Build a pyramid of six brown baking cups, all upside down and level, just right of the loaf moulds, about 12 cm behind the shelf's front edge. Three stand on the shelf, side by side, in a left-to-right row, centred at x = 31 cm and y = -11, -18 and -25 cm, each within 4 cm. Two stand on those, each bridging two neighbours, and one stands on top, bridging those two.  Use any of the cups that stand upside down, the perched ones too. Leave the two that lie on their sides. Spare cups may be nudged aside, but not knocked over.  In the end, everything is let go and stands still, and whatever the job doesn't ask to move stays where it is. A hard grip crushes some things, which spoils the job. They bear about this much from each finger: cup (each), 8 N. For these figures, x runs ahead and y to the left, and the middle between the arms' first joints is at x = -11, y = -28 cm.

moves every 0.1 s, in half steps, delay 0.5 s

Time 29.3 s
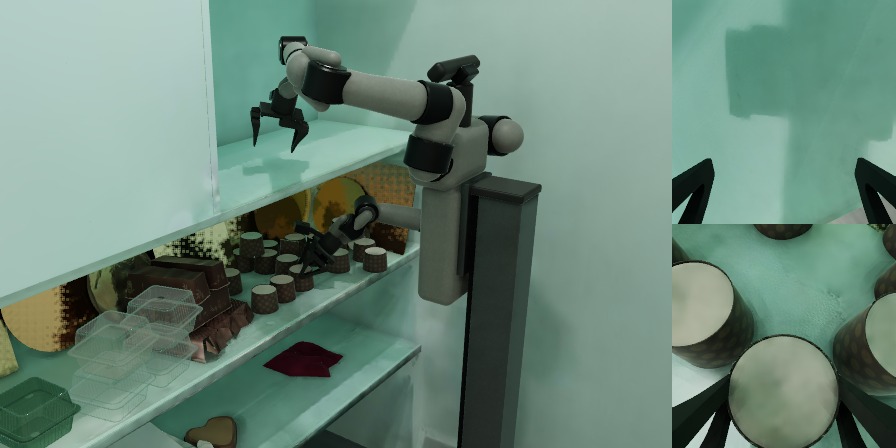C520 R476704711429570493489499599061e593666714 L463610684475596516596522518089e496557605

R549466528500494503500
R539466538501490504500
R523466540499486506500
R496462551499482508500e511456562
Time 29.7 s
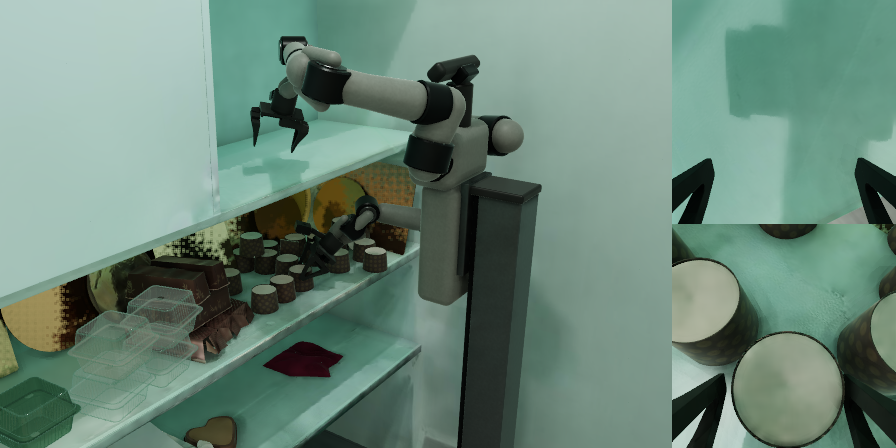C520 R478704710429570491488500599074e595666715 L463610684475596516596522518089e496557605

R475456561498480511500e493450568
R457466567501482512500
R449480558500482510500
R440500537499484508500
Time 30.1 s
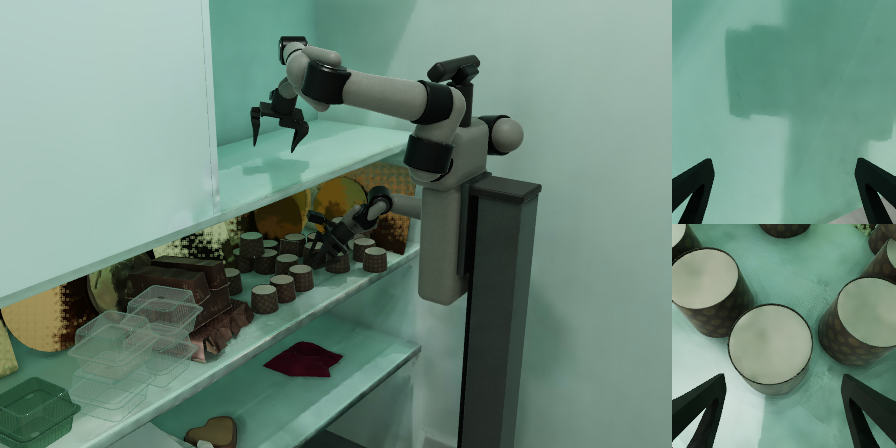C520 R485698716428568487483501598074e602662721 L463610684475596516596522518089e496557605

R433508527499488508500
R450510507499492506500
R469510498
R484500495
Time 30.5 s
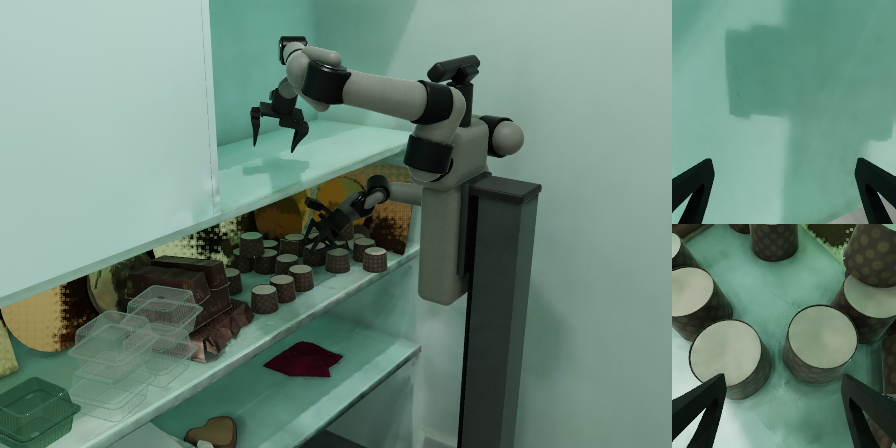C520 R480693727426563475469501595074e601655730 L463610684475596516596522518089e496557605

R492496499
R496492501
R497492502
R497492502
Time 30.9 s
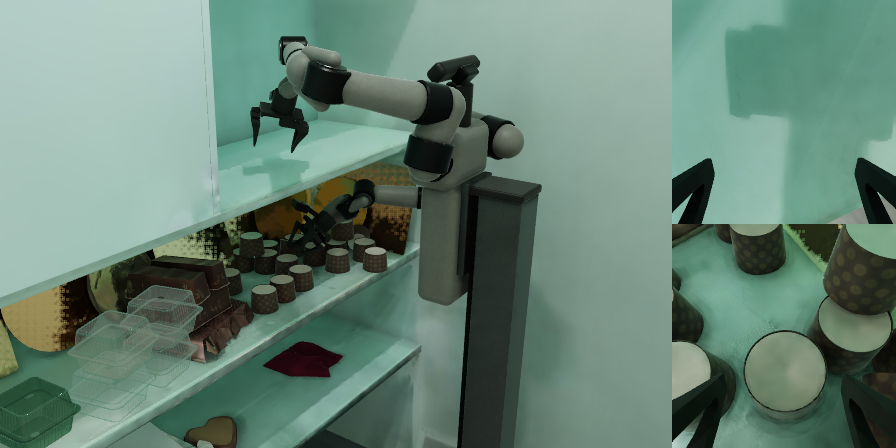C520 R470697731426560470463501593074e592654732 L463610684475596516596522518089e496557605

R497492502
R498494501
hold
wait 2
R500510500500498500494
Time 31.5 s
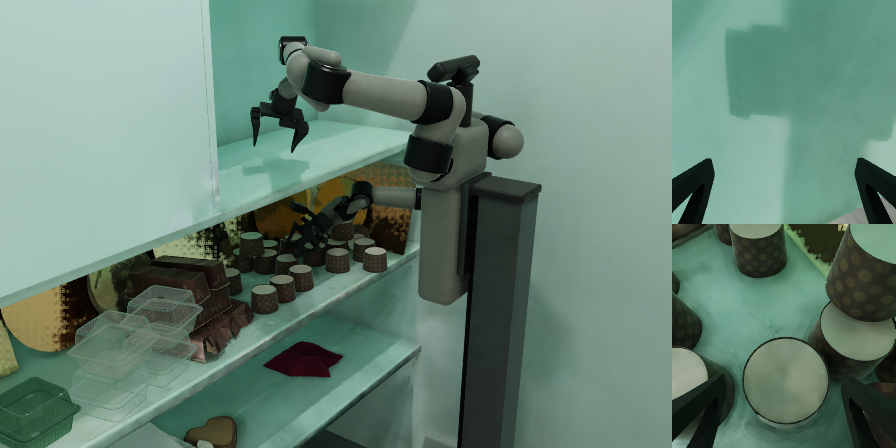C520 R469697731426560470463501593074e591654732 L463610684475596516596522518089e496557605

R500524500500498500494
R494536499
R487536490
R484528485
R484518489
R491506494
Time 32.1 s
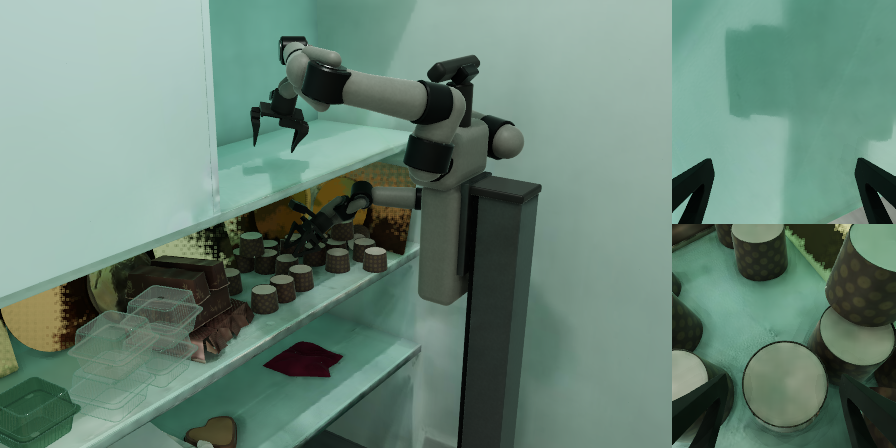C520 R469697731425559469462500592072e591654732 L463610684475596516596522518089e496557605

R495500496
hold
hold
hold
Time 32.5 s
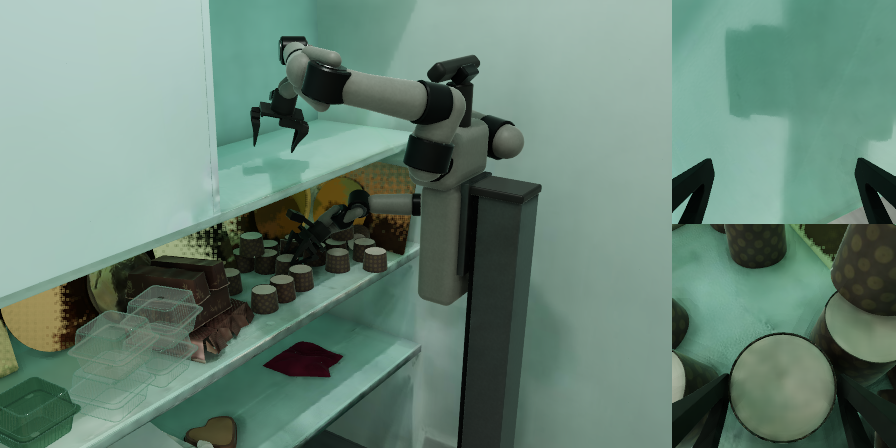C520 R467704730426560469462500593068e588656730 L463610684475596516596522518089e496557605

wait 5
R502500499500500500491
R500500500500500500491
hold
hold
R496490495500502500500
R492480489500504500500
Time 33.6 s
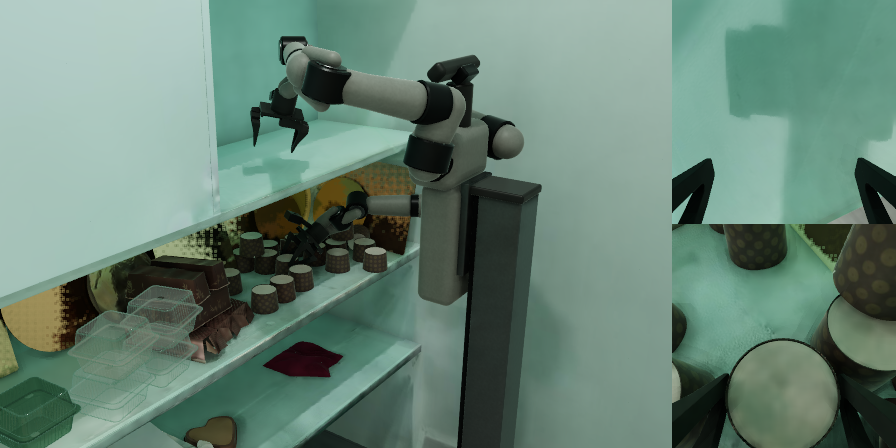C520 R466704730426560469462500592066e587656729 L463610684475596516596522518089e496557605

R478452471498510501500
R466432458498514501500
R448426437498518504500
R439434428498520501500
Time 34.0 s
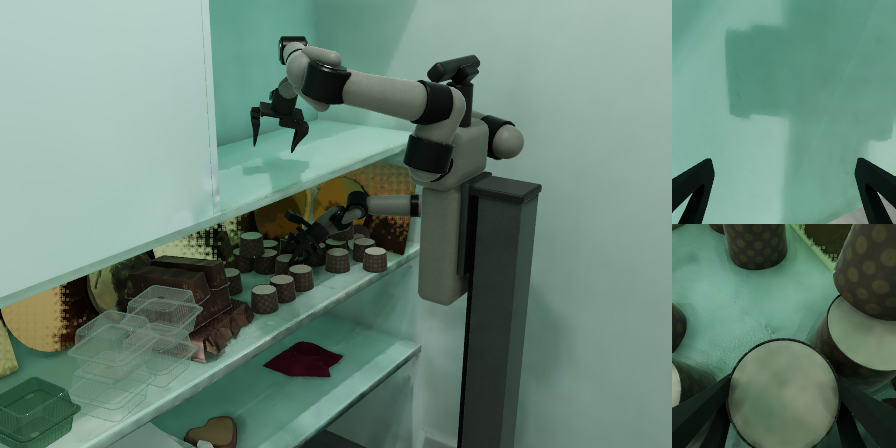C520 R466704730426560469462500592061e587656729 L463610684475596516596522518089e496557605

R440452423498520501500
R440462430500518503500
R461476437498516501500
R485492439499514498500
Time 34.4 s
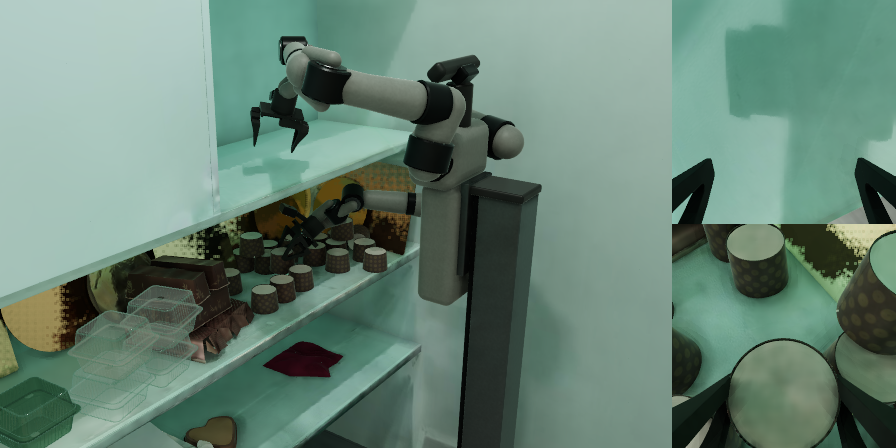C520 R461696724424560476469500595061e583657727 L463610684475596516596522518089e496557605

R511496442499510498500
R528500444499508498500
R543500450
R555506454
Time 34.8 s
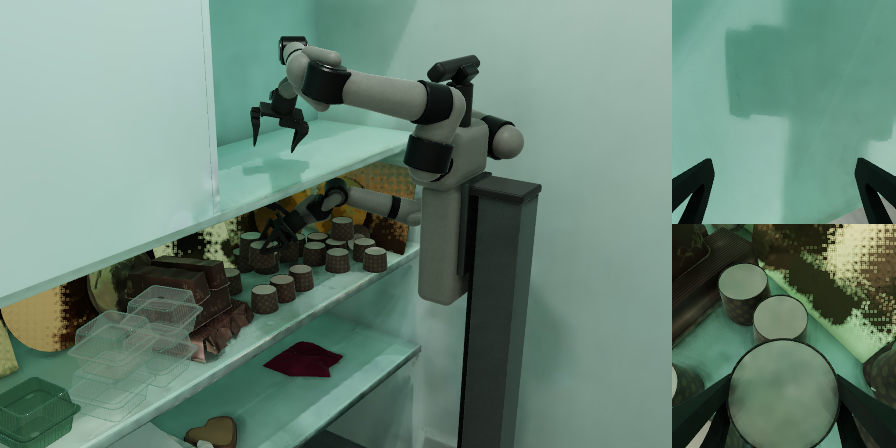C520 R449685709420559486482499598061e572661717 L463610684475596516596522518089e496557605

R546504471
R535512486
R517506500
R508502501
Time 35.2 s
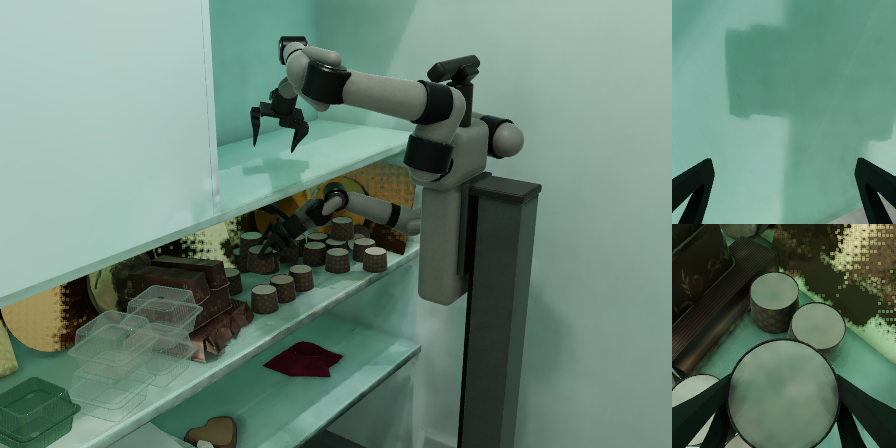C520 R451684697420559490488499599061e571664709 L463610684475596516596522518089e496557605

R505504504e504504489
R505504504e503504490
R504506499
hold
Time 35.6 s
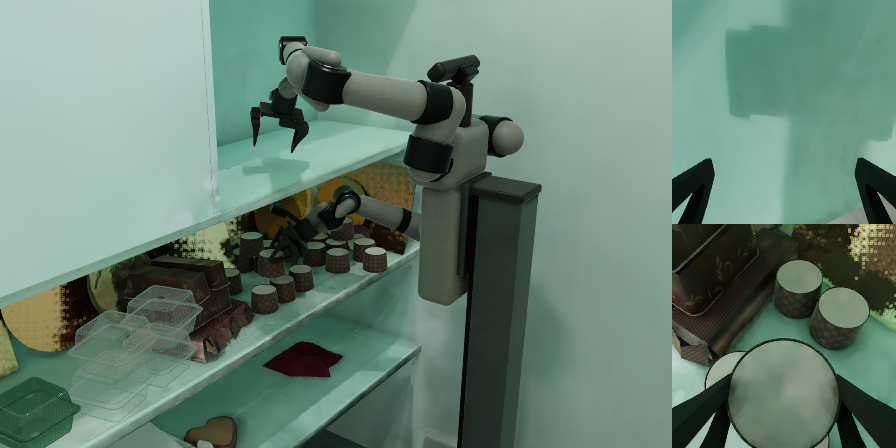C520 R458684691420559490488500599061e576667706 L463610684475596516596522518089e496557605

hold
hold
hold
hold
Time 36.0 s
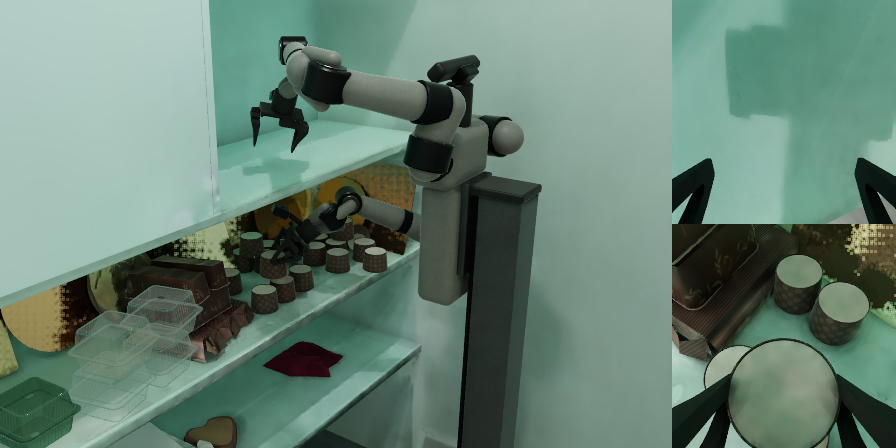C520 R459685691420559491488499599061e577668705 L463610684475596516596522518089e496557605

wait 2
R498502487
R495506474
R495518474
R498530484
R499528496e509508478
R500524497e509508478
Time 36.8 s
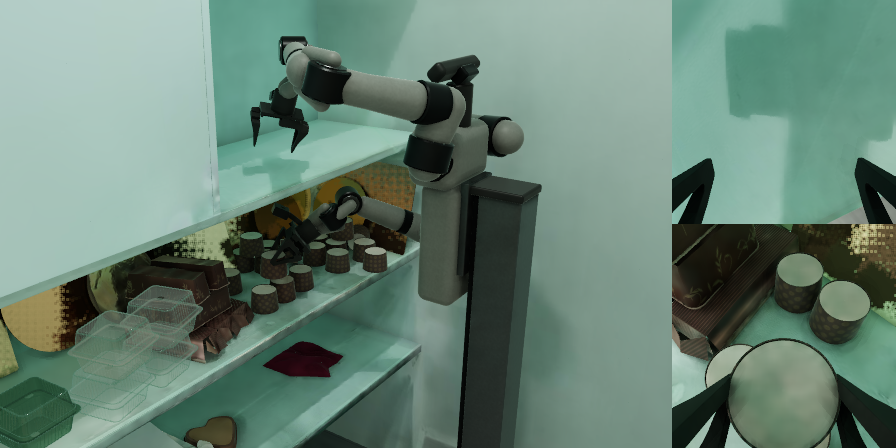C520 R459685691420559491488499599061e577668705 L463610684475596516596522518089e496557605

R501514494
R499506498
hold
hold
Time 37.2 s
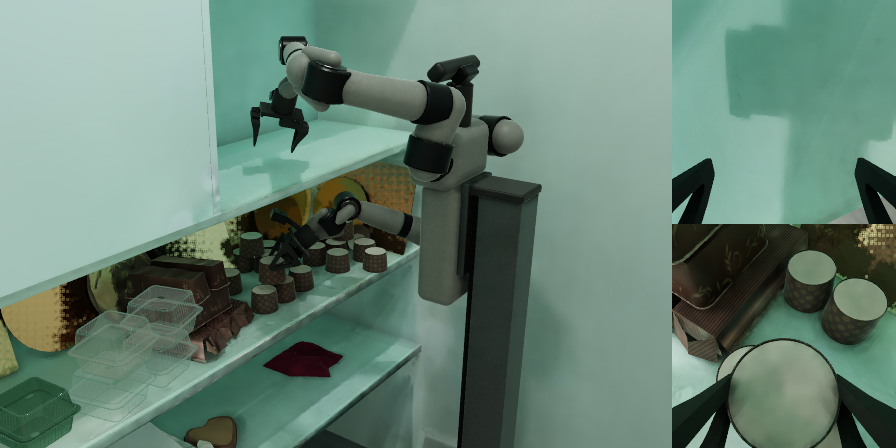C520 R459688687420560491489499599061e577668702 L463610684475596516596522518089e496557605

R497502500500500500514
R497502500500500500514
R496490498500500503509
R492478499499500506500
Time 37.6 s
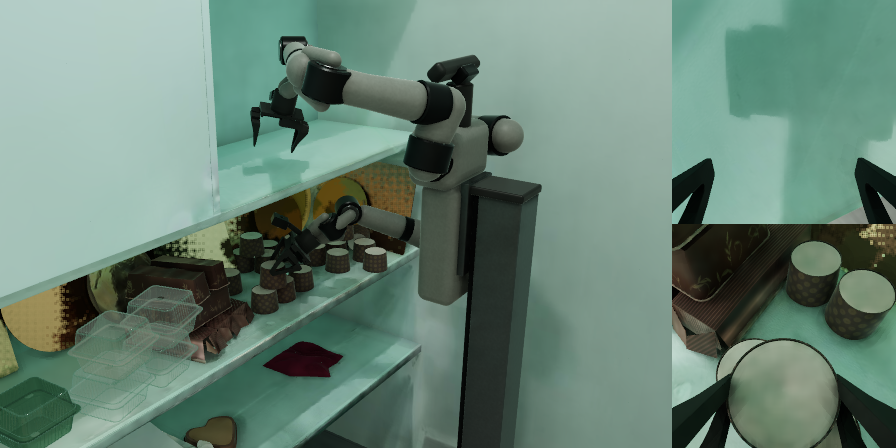C520 R459690686420560491488500599061e578669700 L463610684475596516596522518089e496557605

R483458508498500511500
R475440514499500518500
R473446540497500520500
R472462563498500517500
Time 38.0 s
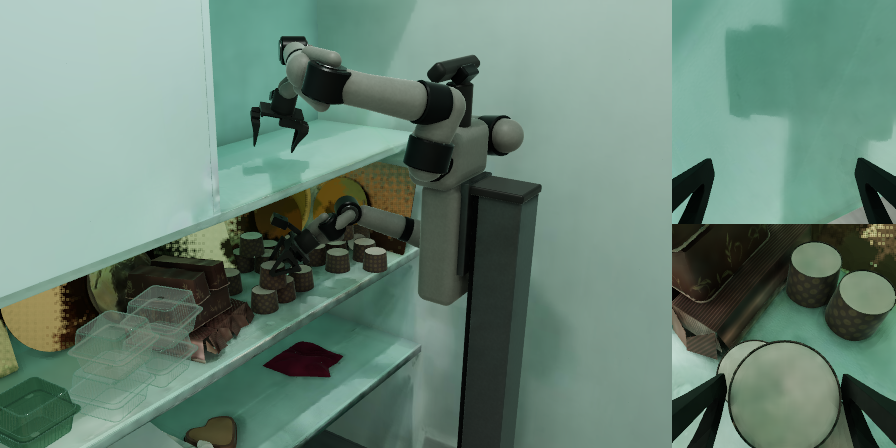C520 R459690686420560491488500599074e578669700 L463610684475596516596522518089e496557605

R474482592499502516500
R477498600500500513500
R480510620
R479506623500498503500
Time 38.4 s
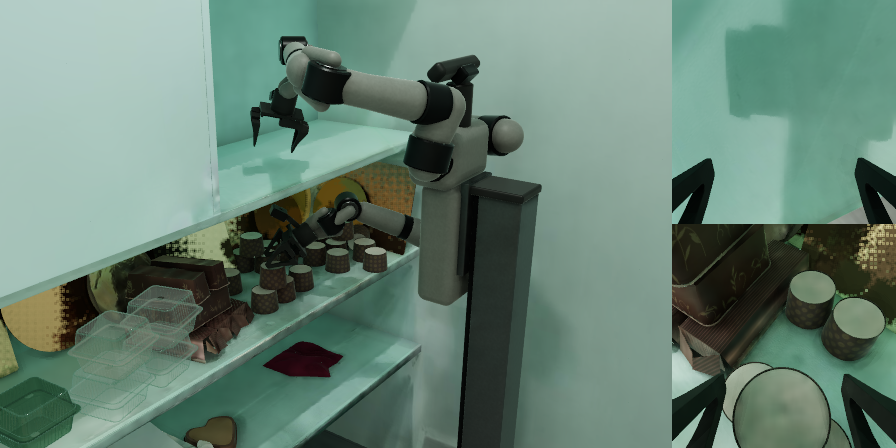C520 R456684686417554490488500599075e577669700 L463610684475596516596522518089e496557605

R478496621500500500500
R482496616501500494500
R483498590502498493500
R485500576502500493500
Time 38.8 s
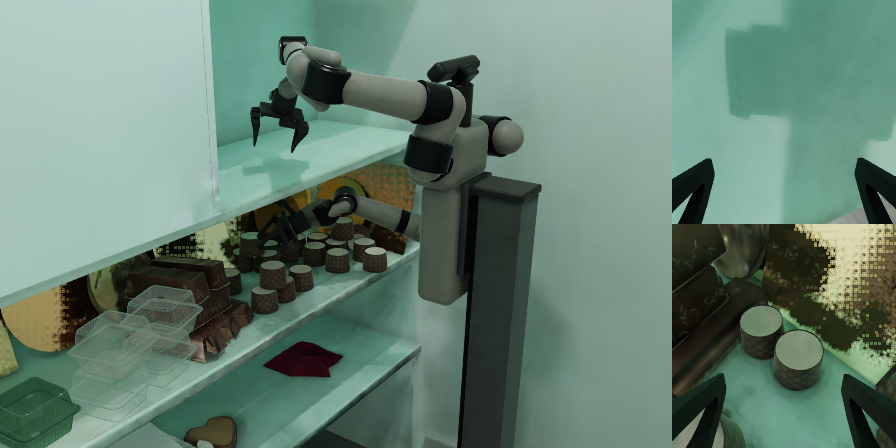C520 R450679706410543490489500599075e577667707 L463610684475596516596522518089e496557605

R486506541
R487508520
R491504504
R497498502
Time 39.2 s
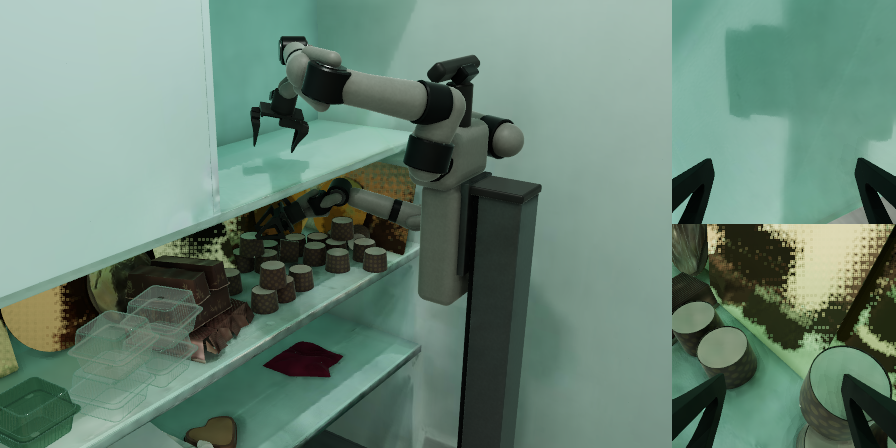C520 R446681730411545490489501599075e573663715 L463610684475596516596522518089e496557605

R497494502
R497492502
R497492502
R498494501
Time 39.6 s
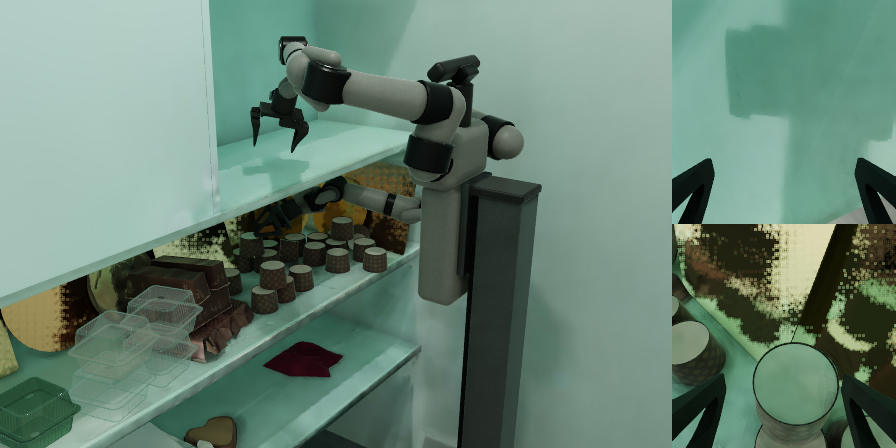C520 R444683738413548490489500599075e570660719 L463610684475596516596522518089e496557605

R500496503
hold
hold
hold
hold
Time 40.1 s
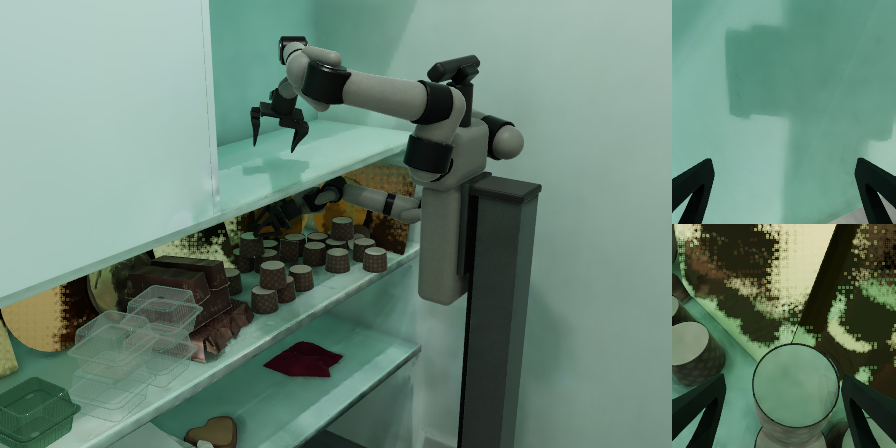C520 R444683738413548490489500599075e570659719 L463610684475596516596522518089e496557605

R492502503
R485502506
R480510507
R482518506
R491532504
R497536502
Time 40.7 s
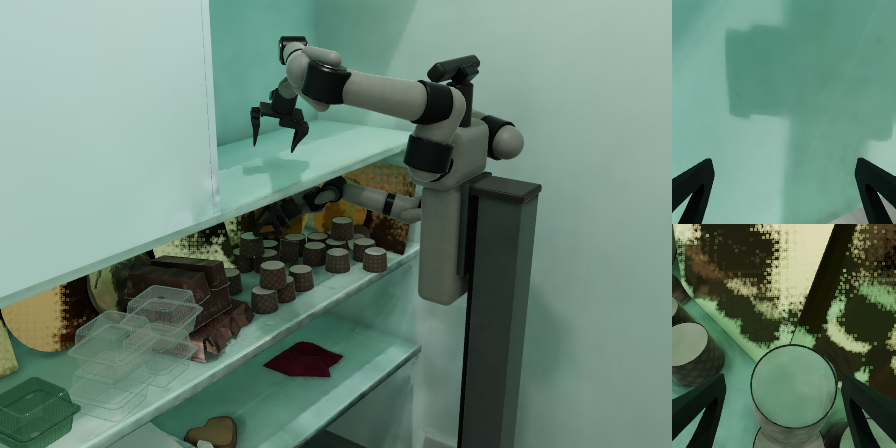C520 R444683738413548490489500599075e569659719 L463610684475596516596522518089e496557605

R500530500
R502522499
R502514499
R502510499
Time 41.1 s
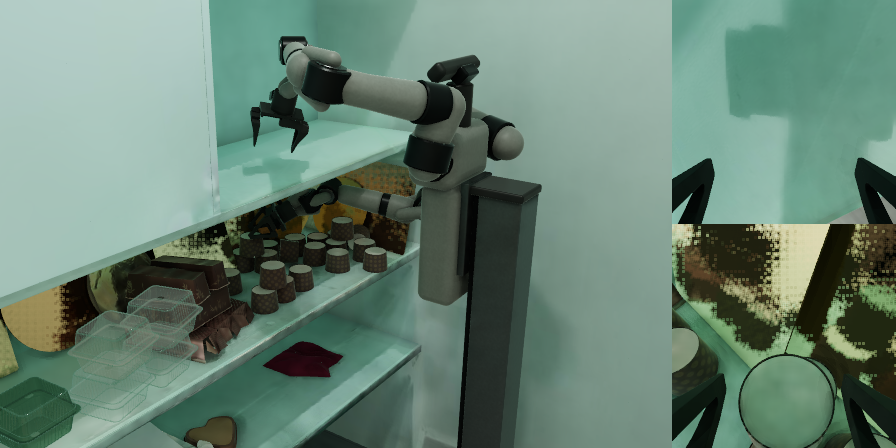C520 R440685739413548490488501599075e566658719 L463610684475596516596522518089e496557605

R502506499
R503506500
R503508500
R503506500
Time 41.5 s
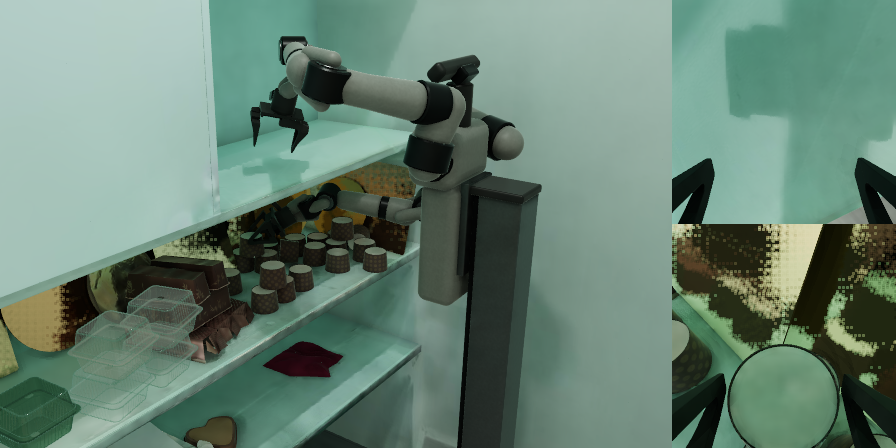C520 R440689740413547490488500599075e565658719 L463610684475596516596522518089e496557605

R500504500
hold
hold
hold
hold
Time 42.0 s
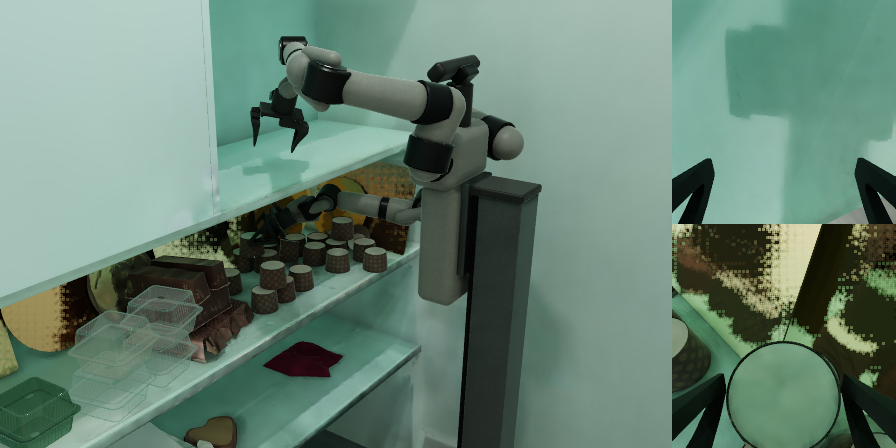C520 R440690740413548490489500599075e565658718 L463610684475596516596522518089e496557605

R500498500500500500485
R500500500500500500485
R500500500500500500493
hold
R505488494
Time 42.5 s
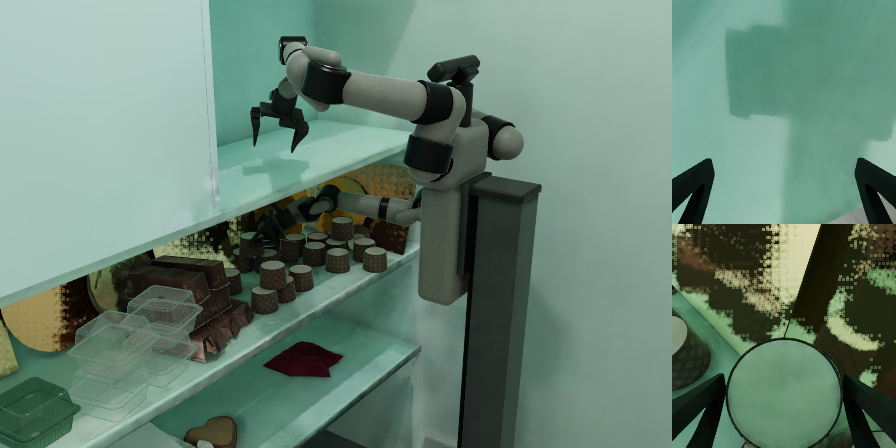C520 R440691740413548490489501599075e565658718 L463610684475596516596522518089e496557605

R511478484
R524468465
R540474450
R556490428
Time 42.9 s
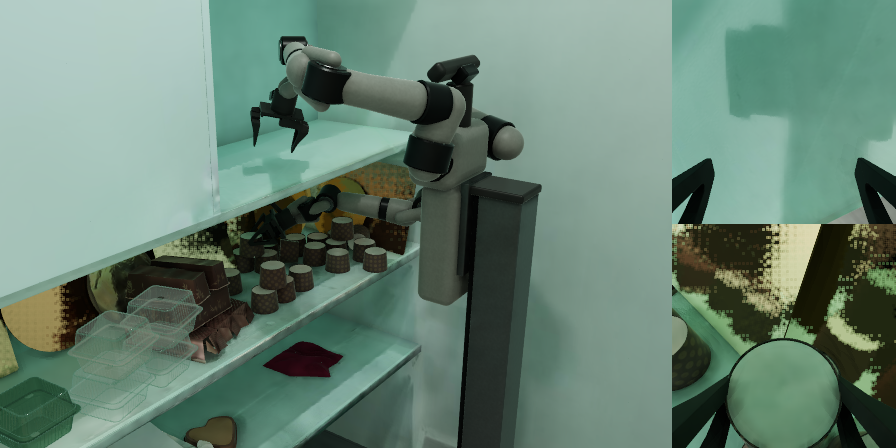C520 R440691740413548490489501599061e566659718 L463610684475596516596522518089e496557605

R566502421
R578516407
R585522399
R575524409
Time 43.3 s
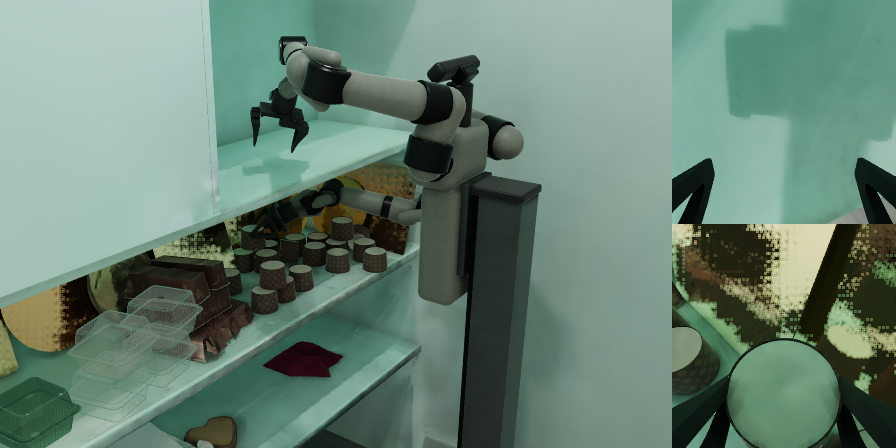C520 R442684737412546491489499599061e569660718 L463610684475596516596522518089e496557605

R562524426
R542516453e539502496
R527510470e525498504
R514506485
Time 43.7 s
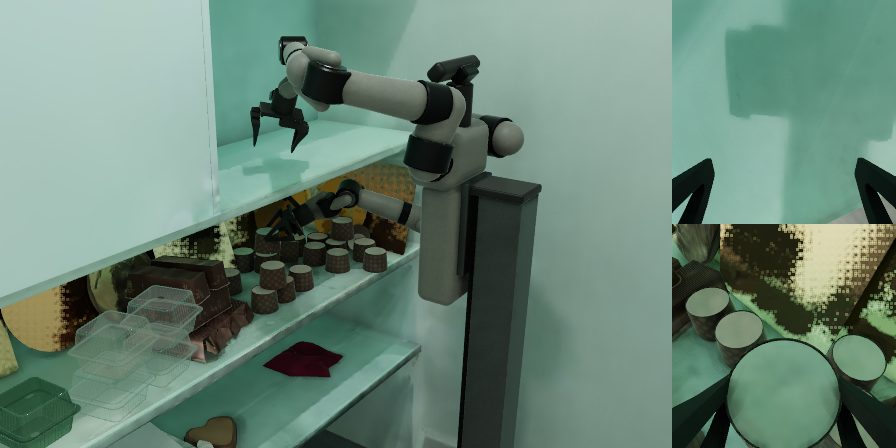C520 R455681720412546491489499599061e581666713 L463610684475596516596522518089e496557605

R504498489
R501498492
R501498492
R501500494
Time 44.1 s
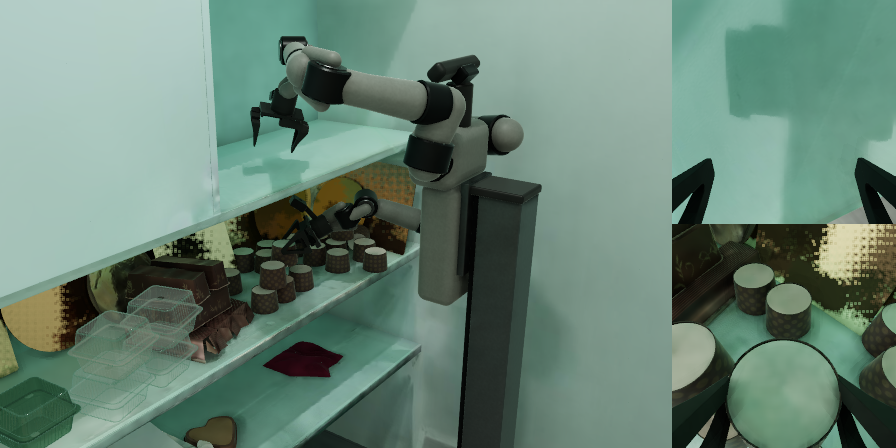C520 R465685708412547490489500599061e591669709 L463610684475596516596522518089e496557605

R502500496
hold
hold
hold
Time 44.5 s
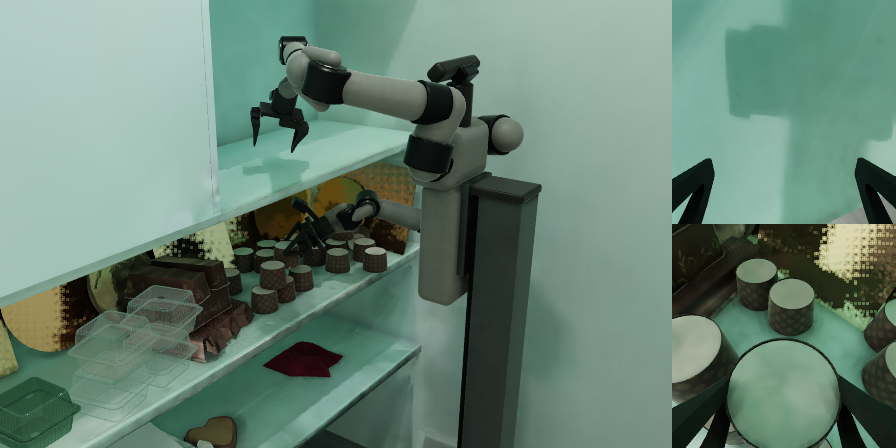C520 R466685707413548491489500599061e593669709 L463610684475596516596522518089e496557605

hold
R507504490
R517508480
R516518481
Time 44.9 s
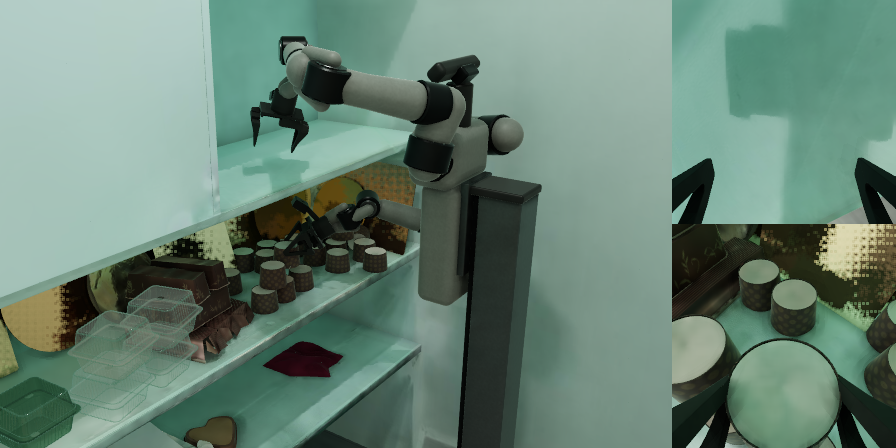C520 R467685706413548490489500599061e593669709 L463610684475596516596522518089e496557605

R510524490
R503524500
R503528500
R501518504e502496509
R501508504e500496510
hold
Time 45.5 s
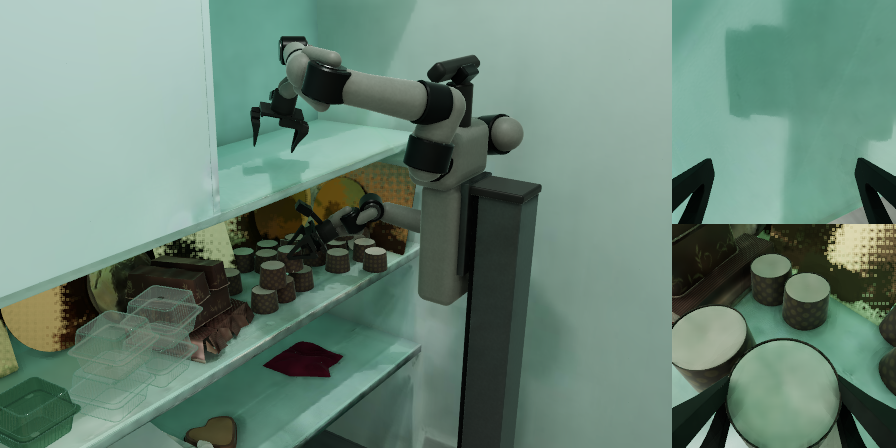C520 R469686703413547489488501599061e595669708 L463610684475596516596522518089e496557605

R497498502
R497498502
hold
hold
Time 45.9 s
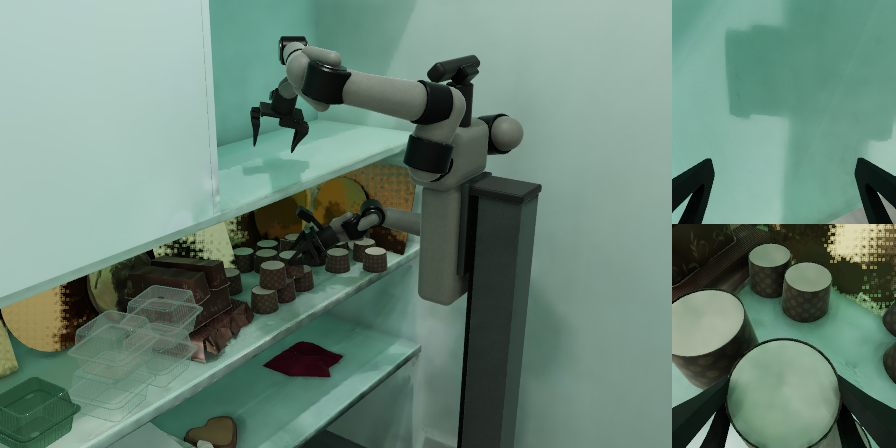C520 R470690702413548490489501599061e596669708 L463610684475596516596522518089e496557605

hold
hold
hold
R500500500500500500514
R500500500500500500514
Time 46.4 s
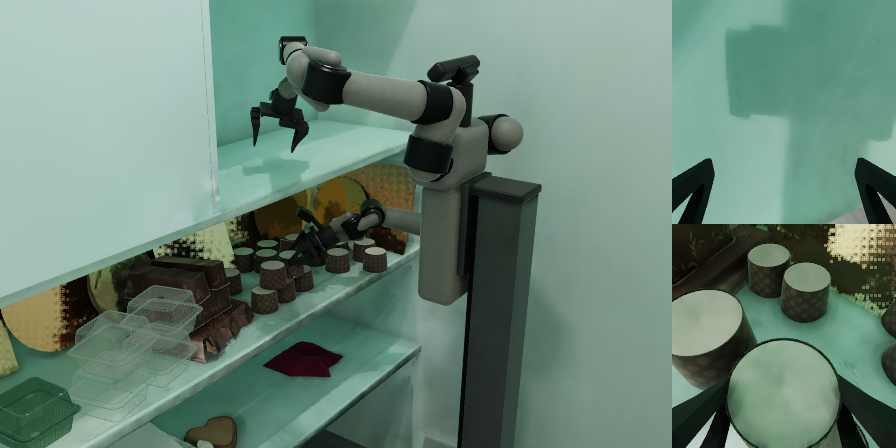C520 R469690703413547490489500599061e596669708 L463610684475596516596522518089e496557605

R514494502500500503508
R528488501499500506500
R557480513498504511500
R578476527498506514500
R573482555500516513500e586476515
R560486570498522511500e568478511
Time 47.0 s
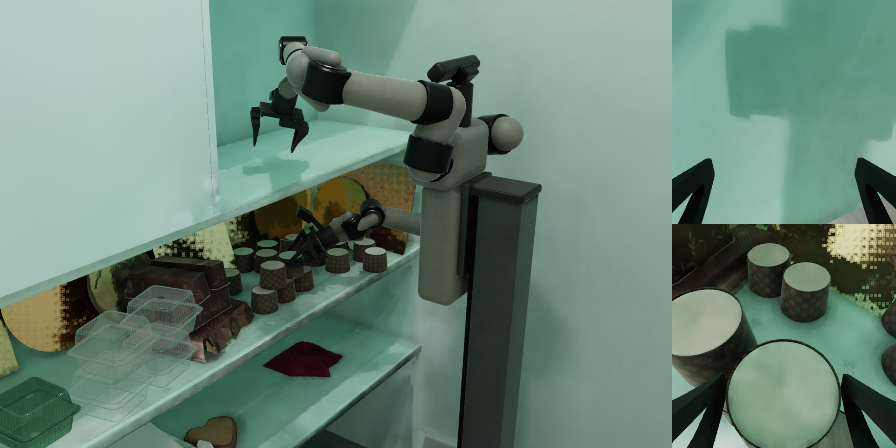C520 R469690703413548490489500599074e596669708 L463610684475596516596522518089e496557605

R537486600502530509500
R521486609500536510500
R515488614499538508500
R516488618499538508500
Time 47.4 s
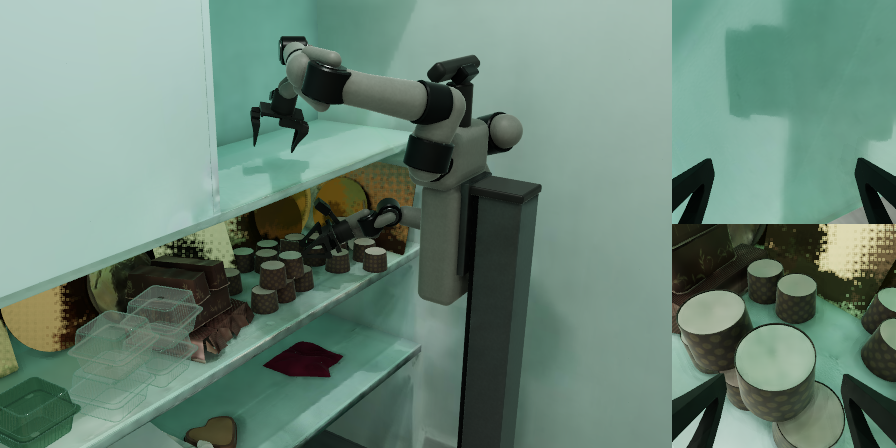C520 R480684706408538493492500600074e609667708 L463610684475596516596522518089e496557605

R534494619500534503500
R550496617500528500500
R570498610499520496500
R581504599496514491500
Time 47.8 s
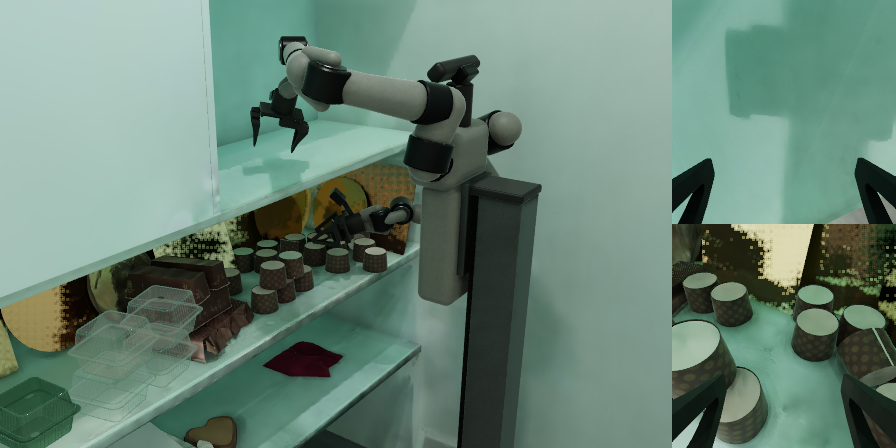C520 R487681727406532514514499599074e617665708 L463610684475596516596522518089e496557605

R572510576496508491500
R557512557494504492500
R532518533495502494500
R514524522
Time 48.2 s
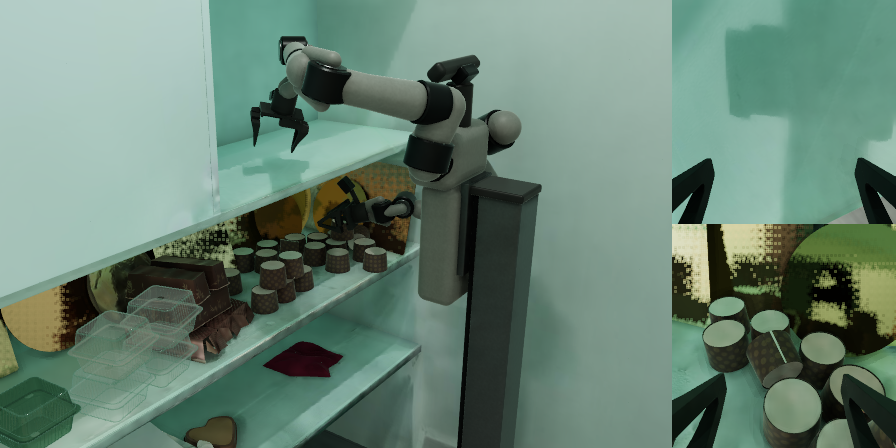C520 R495679753411529535537499593074e617667706 L463610684475596516596522518089e496557605

R502518506
R500504500
R499496498
hold
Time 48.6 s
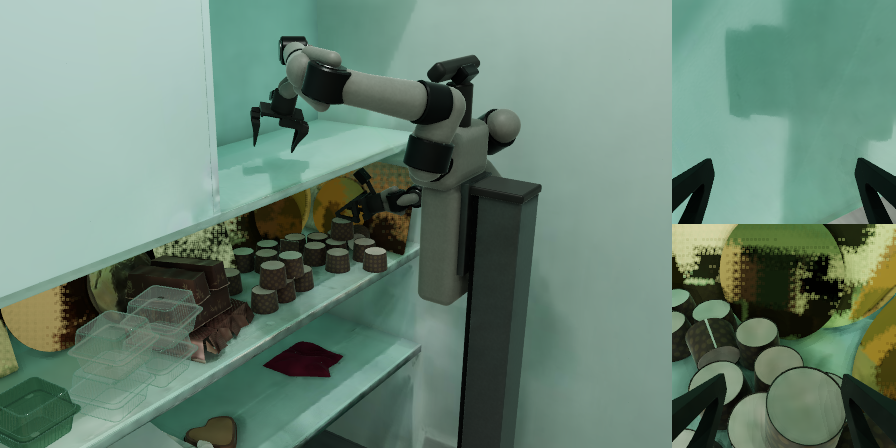C520 R507679769415533541543500590074e621665705 L463610684475596516596522518089e496557605

hold
R492500503
R486502508
R486514511
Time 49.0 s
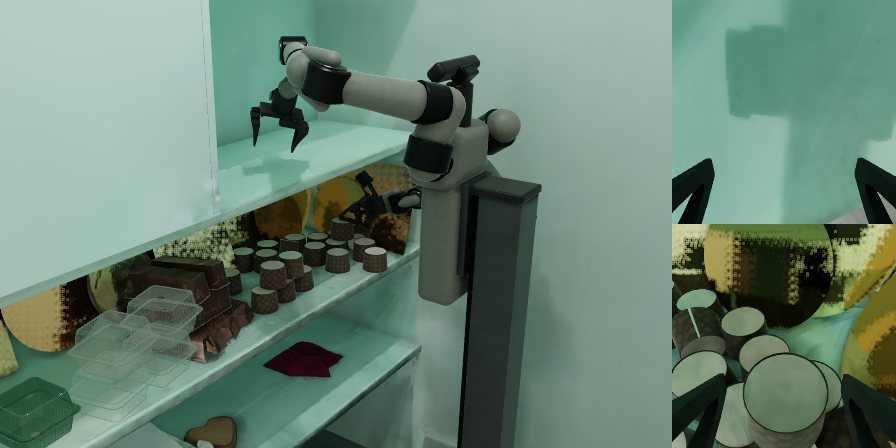C520 R509682771416535541544500590074e622665706 L463610684475596516596522518089e496557605

R488524511
R494534505
R497532502
R498524501e502496506
R500520500e503496508
R501508502
